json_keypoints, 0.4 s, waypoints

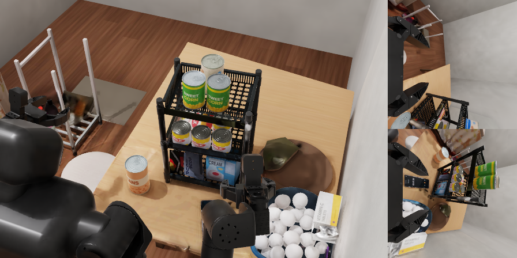R 373 -436 308, 76 31 -57, 39 -92 1, 94. L 474 220 310, 96 -17 -25, -18 -98 -2, 94. Camera -389 -563 1337, 64 23 -73, 34 -94 0
{"right": {"points": [282.6, -474.1, 377.4, 350.7, -383.8, 307.7, 395.8, -488.9, 309.3]}, "left": {"points": [359.0, 239.7, 339.7, 463.7, 163.6, 309.2, 483.7, 276.2, 311.3]}}

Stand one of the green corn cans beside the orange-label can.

{"left": {"points": [358.7, 206.4, 356.2, 463.3, 130.3, 325.6, 483.4, 242.9, 327.8]}}
